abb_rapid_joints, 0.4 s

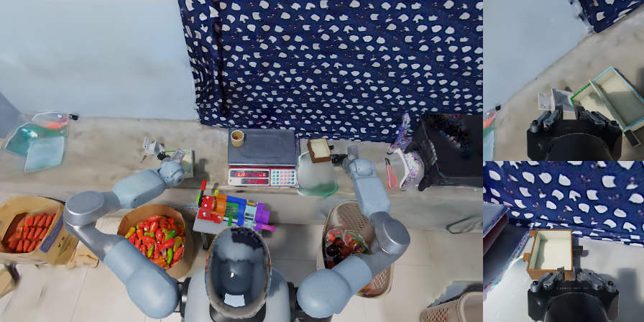R joints 7 37 -48 53 73 -28 -13, 740 -449 66, 68 15 -71, 20 -98 -1, 18. L joints -43 -37 94 -95 -95 36 -47, 658 391 153, 69 36 -62, -19 -75 -64, 23. Camera -88 -12 1334, 52 2 -85, 4 -100 0
T_ROB_R: MoveAbsJ [7.4,37.4,-48.1,52.7,73.3,-28.3,-13.0], vmax, fine, tool0;
T_ROB_R: g_MoveTo 17.6;
T_ROB_L: MoveAbsJ [-43.1,-37.0,93.8,-95.3,-95.0,36.1,-47.1], vmax, fine, tool0;
T_ROB_L: g_MoveTo 23.0;

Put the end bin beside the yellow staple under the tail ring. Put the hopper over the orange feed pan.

T_ROB_R: MoveAbsJ [8.3,38.3,-50.1,51.3,75.2,-27.6,-11.6], vmax, fine, tool0;
T_ROB_R: g_MoveTo 17.5;
T_ROB_L: MoveAbsJ [-42.6,-44.4,97.5,-82.8,-103.9,33.9,-47.2], vmax, fine, tool0;
T_ROB_L: g_MoveTo 22.1;
